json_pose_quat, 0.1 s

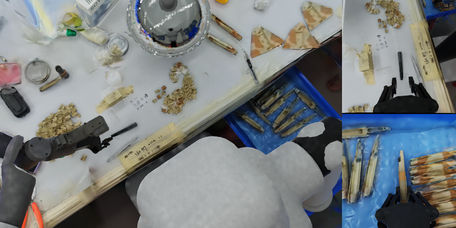R -89 -453 -281, 5 -68 -73, -100 -8 0, 16. L 322 121 75, -7 -62 -78, -99 12 0, 29. Camera 107 29 1121, 15 -10 -98, -55 -83 0
{"right": {"position": [-0.089, -0.453, -0.281], "rotation": [0.251, 0.684, -0.630, 0.270], "gripper": 0.016}, "left": {"position": [0.322, 0.121, 0.075], "rotation": [0.248, 0.628, -0.704, 0.219], "gripper": 0.029}}

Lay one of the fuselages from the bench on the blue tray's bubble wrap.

{"right": {"position": [-0.088, -0.452, -0.286], "rotation": [0.251, 0.682, -0.632, 0.270], "gripper": 0.000}, "left": {"position": [0.322, 0.121, 0.074]}}
